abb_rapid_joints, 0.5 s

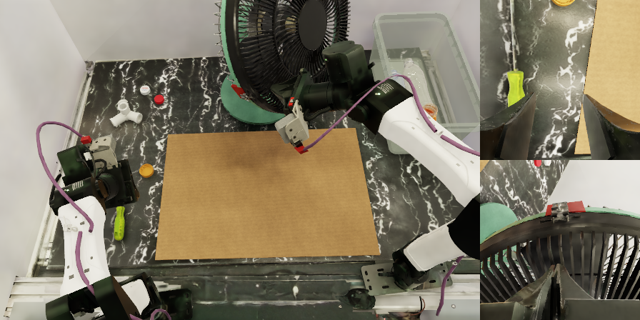R joints 27 84 79 -28 -35 -106, 363 -43 300, 36 82 -45, 24 38 89, 0. L joints 17 63 45 -39 17 9, 256 338 111, 59 -12 -80, 0 -99 15, 44. Camera -171 63 942, 50 -1 -86, -11 -99 -5
T_ROB_R: MoveAbsJ [26.9,83.7,79.2,-28.0,-35.0,-105.8], vmax, fine, tool0;
T_ROB_R: g_MoveTo 0.0;
T_ROB_L: MoveAbsJ [16.6,63.4,45.3,-38.7,17.0,8.9], vmax, fine, tool0;
T_ROB_L: g_MoveTo 44.1;

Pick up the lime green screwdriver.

T_ROB_L: MoveAbsJ [21.0,70.5,46.6,-40.3,8.7,16.2], vmax, fine, tool0;
T_ROB_L: g_MoveTo 44.4;
